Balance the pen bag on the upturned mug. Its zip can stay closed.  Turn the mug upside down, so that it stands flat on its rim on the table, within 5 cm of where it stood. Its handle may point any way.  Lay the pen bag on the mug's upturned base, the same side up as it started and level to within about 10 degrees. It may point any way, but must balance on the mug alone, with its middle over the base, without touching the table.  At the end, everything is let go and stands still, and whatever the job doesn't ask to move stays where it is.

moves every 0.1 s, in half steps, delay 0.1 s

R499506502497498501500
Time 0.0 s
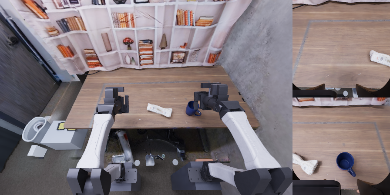C552 R578652354499569573600499502073 L454657351499573568600500501073

R499510502494498499500
R495522504485494498462
R493536508478492498462
R491562506463486496475
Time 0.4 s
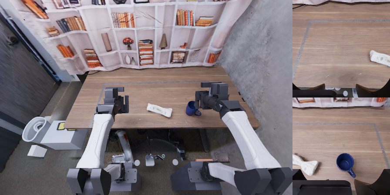C552 R578651356499568573600499502038 L454657351499573568600500501073

R488584500451482496500
R487592494445480495508
R486592489444480496500
R488582486448480497500
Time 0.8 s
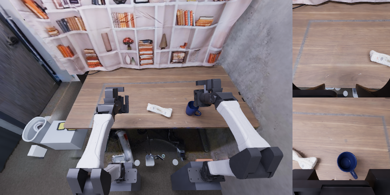C552 R577660360496581559600499508035 L454657351499573568600500501073

R487572483453480497500
R487558478460484497500
R487548478467486496500
R488538477475490499500
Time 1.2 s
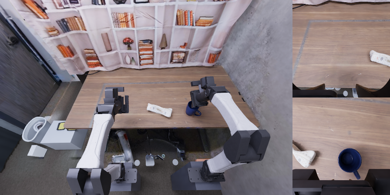C552 R576667361494589546599499514035 L454657351499573568600500501073

R490532478479492499500
R494528480482492499500
R494526482484494500500
R493526484484494500500
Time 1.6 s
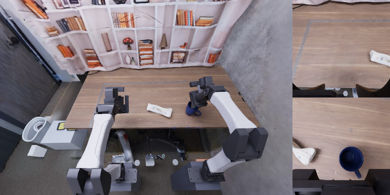C552 R576667360494590544599499515035 L454657351499573568600500501073

R493526484484494500500
R495524485487494499500
R496514488491496499500
R497506493
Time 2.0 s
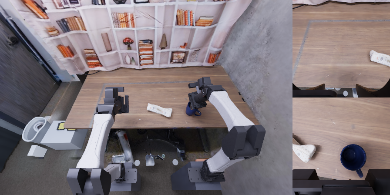C552 R575670358493592538598500518035 L454657351499573568600500501073

R499502497
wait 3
R500504507
R499508513
R495514527
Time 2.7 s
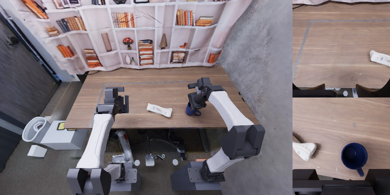C552 R575671358493593537598500518035 L454657351499573568600500501073

R493516543
R488520558
R487522567508502502500
R490528567509502501500
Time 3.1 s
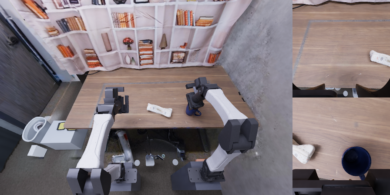C552 R573676363493594533598500519035 L454657351499573568600500501073

R491530562511504502500
R493532550512504500500
R493538543511504502500
R496546537509504501500
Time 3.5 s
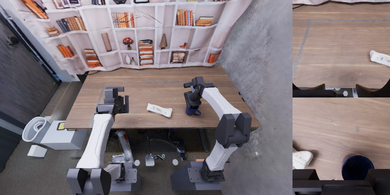C552 R572680369493593535598500520035 L454657351499573568600500501073

R497544524506504501500
R499530513506504501491
R500522512506504501491
R498516511504504500493
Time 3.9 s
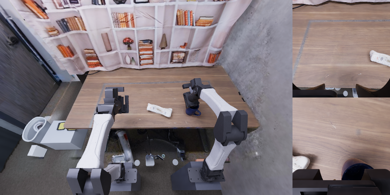C552 R572684371493593536598500520024 L454657351499573568600500501073

R500514507
R500514504
R500514504
R501512503
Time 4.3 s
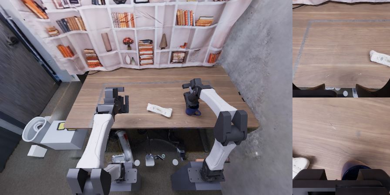C552 R572685372493592537598500520020 L454657351499573568600500501073

R501508503
R501504503
hold
hold
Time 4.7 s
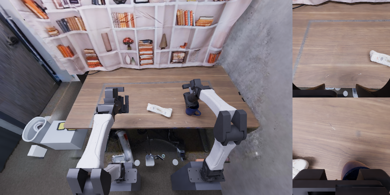C552 R572686372493592538598500519020 L454657351499573568600500501073

R499502497500500500480
R499500497500500500480
R499500497500500500491
R500500496500500500494
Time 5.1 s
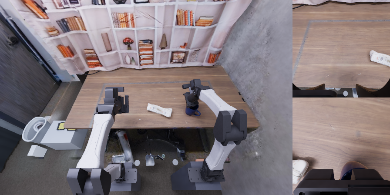C552 R572686372493592538598500518006 L454657351499573568600500501073

R500500496500500500494
R500500496500500500494
R500494496
R502488497
R505474496500502507494
R508460498502506513494
R516444496504512524494
R518428497508516537494
R524420496512520547494
R526414495515520549494
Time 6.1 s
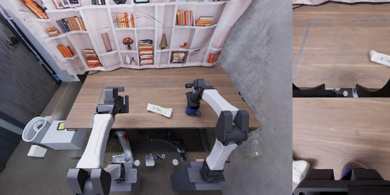C552 R575685372484591539599513511006 L454657351499573568600500501073

R524414496518520551494
R518416497523520551494
R516420500526520553494
R517422510531520554494
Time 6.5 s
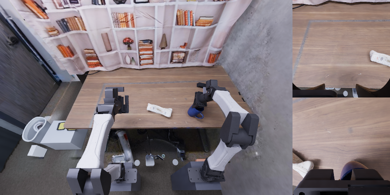C552 R580682368469585542593536497006 L454657351499573568600500501073

R520424517533520553494
R522428518533520553494
R520432517535520551494
R521434515535520551494
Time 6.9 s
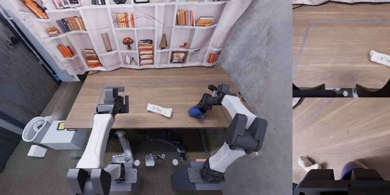C552 R585680368456572553580558487006 L454657351499573568600500501073

R522440513535520551494
R525444513533520550494
R528448512531520549494
R529452510529518548494
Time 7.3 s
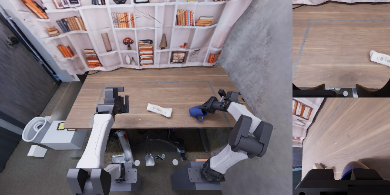C552 R589679367448555565560578483006 L454657351499573568600500501073

R530458509529518548494
R531462507529520548494
R533468508529520548494
R535472507528518547494
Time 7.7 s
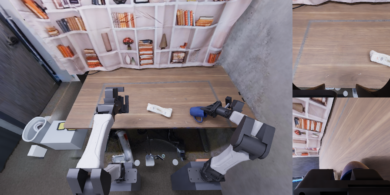C552 R593680365447536576537591482006 L454657351499573568600500501073

R537478508528518547494
R538484507527518544494
R530478509523512528494
R526480511520510517494
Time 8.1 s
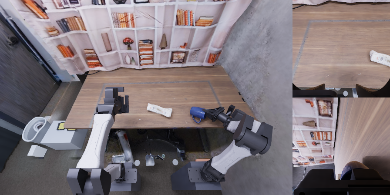C552 R597684364449518584510598485006 L454657351499573568600500501073

R526482511519508511494
R525488508518508509494
R519486507516504505494
R519488504512504500494
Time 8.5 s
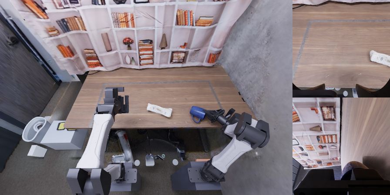C552 R598685365450510586502599489006 L454657351499573568600500501073

R517492506510504499494
R517498506508504498494
R519500504508504498494
R519502504507504497494
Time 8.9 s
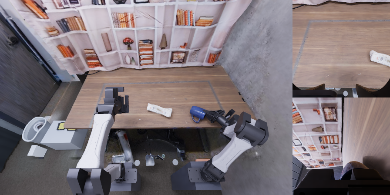C552 R598685365451508587501600492006 L454657351499573568600500501073

R519506504504504498494
R517506506
R517506506
R517506506
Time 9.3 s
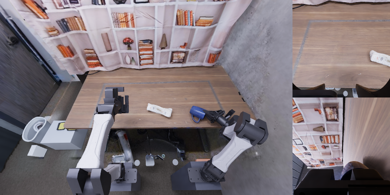C552 R598685365450506587501600493006 L454657351499573568600500501073

R517506506
R517506506
R516504505
R514504504
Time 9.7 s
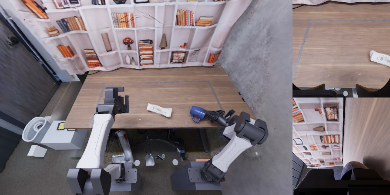C552 R599685365450506587501600494006 L454657351499573568600500501073

R513502506
R510502506
R508500507
R504500505
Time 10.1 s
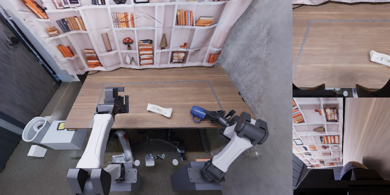C552 R600685365451506587501600494006 L454657351499573568600500501073

R502500504
R502500504
R502500504
hold
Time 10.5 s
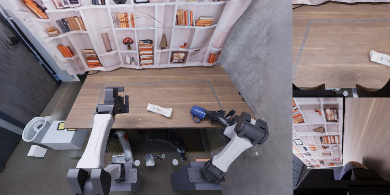C552 R600685365451506587501600493006 L454657351499573568600500501073

R501500503501502498520
R501500503501502498520
R502500501501500498519
R495496497
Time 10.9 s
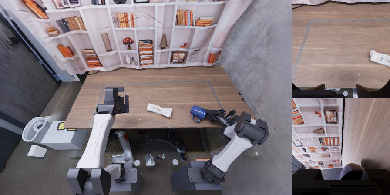C552 R601686366453507588503600493028 L454657351499573568600500501073

R493494496501494503500
R493494496501494503500
R498492492
R504492489
R515488479502494501500
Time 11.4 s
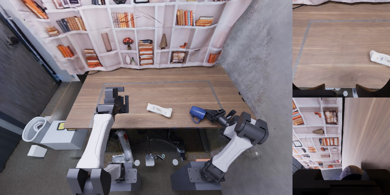C552 R601686366453507588503600493027 L454657351499573568600500501073

R522482471501494498500
R524472468501488491500
R521462466499482483500
R512444472500474469509
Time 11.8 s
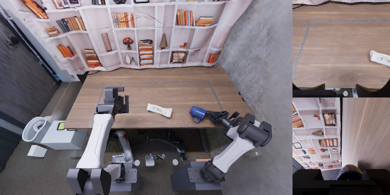C552 R607686362453510588504599490027 L454657351499573568600500501073

R501440475499468462509
R488450474493464461512
R473466467488462462505
R461472467483460462511
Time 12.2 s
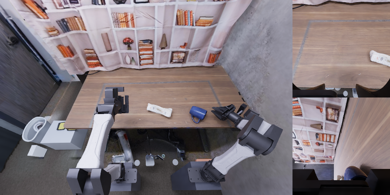C552 R612678364446520582525597494041 L454657351499573568600500501073

R454466472485460456507
R449470481483458450511
R440482483483460450506
R444500480481464454510
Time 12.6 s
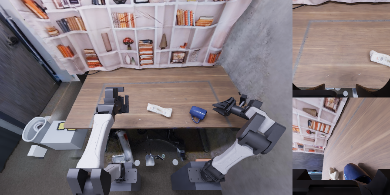C552 R608670365439536571549587498054 L454657351499573568600500501073

R455510482479468454506
R467508489481468454509
R476506497485468451505
R479512497484468453508
